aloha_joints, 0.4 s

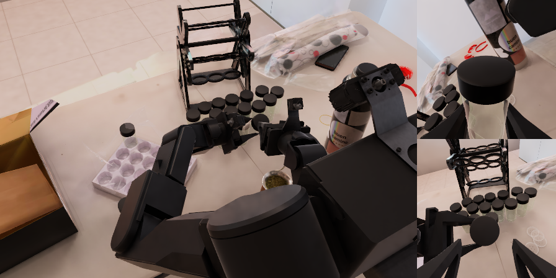R joints 9 -9 37 -122 28 -42 52, 345 -76 240, 92 -16 -36, -23 -96 -17, 56. L joints 38 -17 -48 76 -9 -53 27, 410 -70 174, -8 -98 -17, -87 16 -47, 37. Camera -118 344 897, 58 -30 -76, -47 -88 0
[0.656, -0.297, -0.837, 1.323, -0.152, -0.922, 0.472, 0.37, 0.153, -0.157, 0.653, -2.129, 0.495, -0.727, 0.916, 0.56]

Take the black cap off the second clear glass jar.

[0.721, -0.326, -0.891, 1.344, -0.227, -0.946, 0.564, 0.00, 0.113, -0.138, 0.730, -2.092, 0.535, -0.808, 0.955, 0.57]
